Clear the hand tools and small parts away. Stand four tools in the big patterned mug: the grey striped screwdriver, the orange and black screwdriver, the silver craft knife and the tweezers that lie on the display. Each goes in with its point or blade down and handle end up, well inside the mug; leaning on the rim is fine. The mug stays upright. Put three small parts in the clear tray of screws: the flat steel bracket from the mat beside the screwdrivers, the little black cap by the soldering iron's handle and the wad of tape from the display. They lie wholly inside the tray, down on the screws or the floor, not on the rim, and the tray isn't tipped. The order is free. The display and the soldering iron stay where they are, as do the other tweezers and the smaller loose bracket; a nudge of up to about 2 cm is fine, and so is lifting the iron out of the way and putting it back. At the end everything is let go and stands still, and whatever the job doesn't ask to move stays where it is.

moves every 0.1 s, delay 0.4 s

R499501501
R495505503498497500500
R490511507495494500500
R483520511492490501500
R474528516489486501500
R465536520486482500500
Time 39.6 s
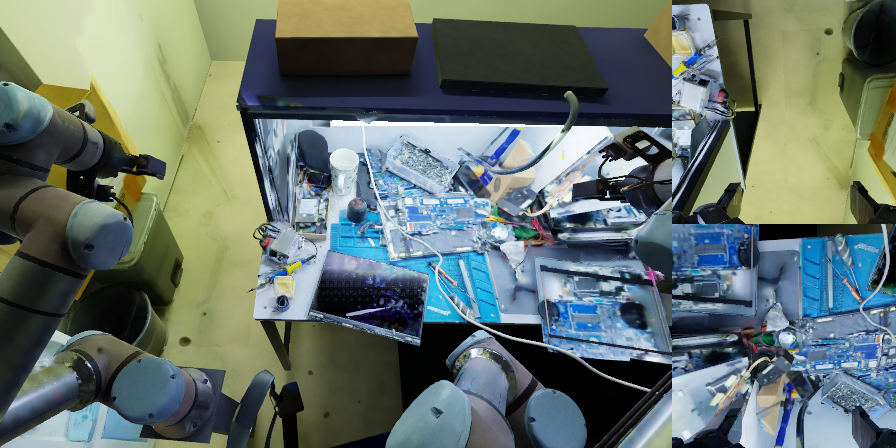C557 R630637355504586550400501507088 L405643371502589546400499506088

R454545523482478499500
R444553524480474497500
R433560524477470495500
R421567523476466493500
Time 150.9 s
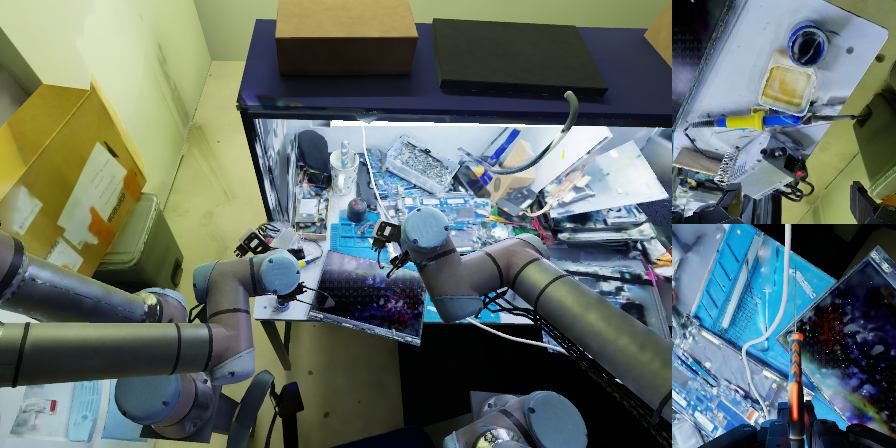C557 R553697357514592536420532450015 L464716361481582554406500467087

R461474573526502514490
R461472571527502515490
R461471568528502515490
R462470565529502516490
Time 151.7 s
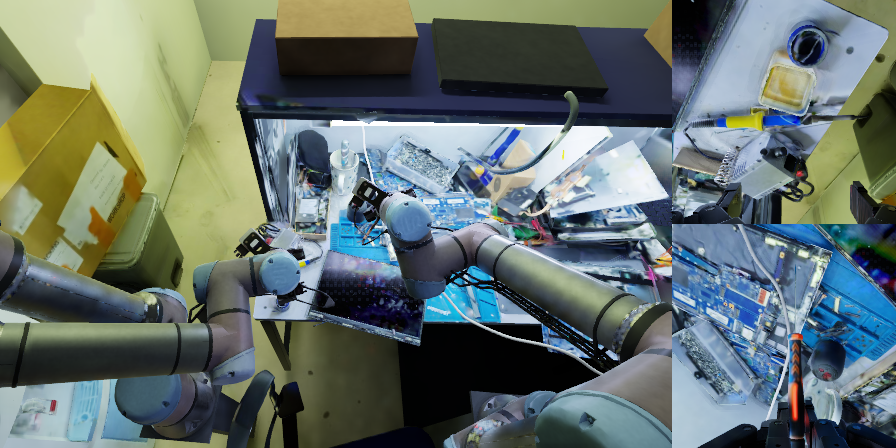C557 R537688388500574568412533465015 L464716361481582554406500467087

R474472535529501518490
R477474528528501518490
R480476522528501518490
R484478515527500518490
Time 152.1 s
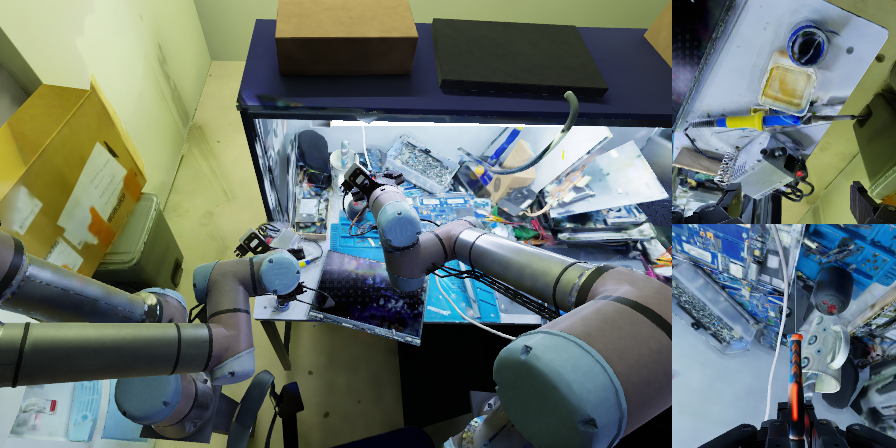C557 R527680404492552585407527475015 L464716361481582554406500467087

R487481509526500517490
R490483504525500517490
R492486499523500516490
R495489495522500515490
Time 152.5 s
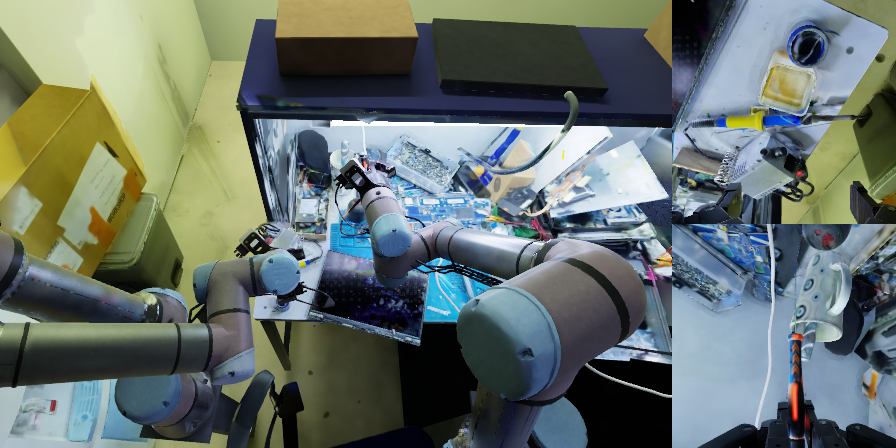C557 R522674411488532594404520481015 L464716361481582554406500467087

R497492492520499514490
R499494490518499513490
R500496489516499512490
R501497489514499510490
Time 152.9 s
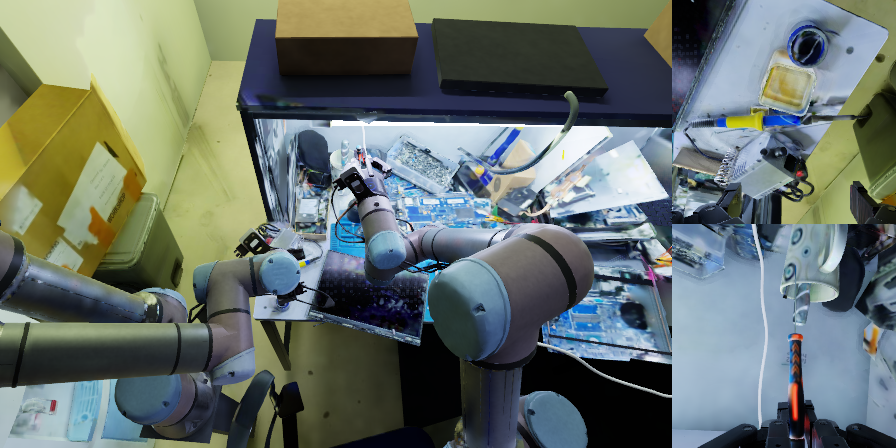C557 R519669414485506599402510484015 L464716361481582554406500467087

R501498490512499508490
R501499491509499507490
R501500493507500505490
R500500495504500503490
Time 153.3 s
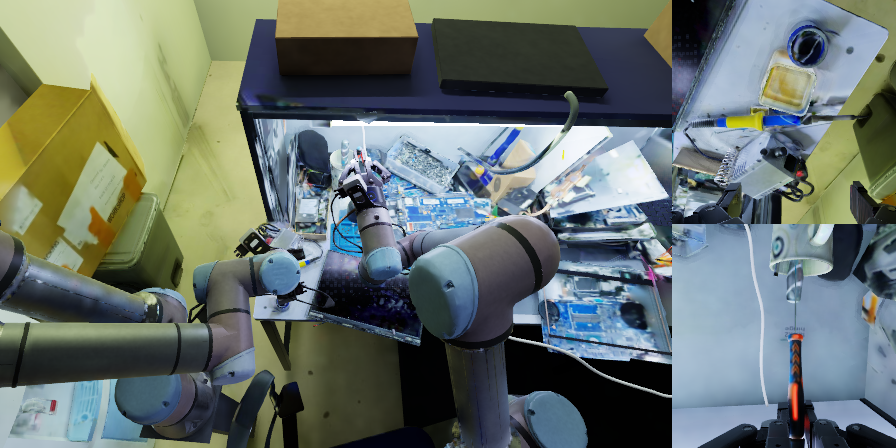C557 R519667412485489598401502485015 L464716361481582554406500467087

R500500497502500502490
hold
hold
hold
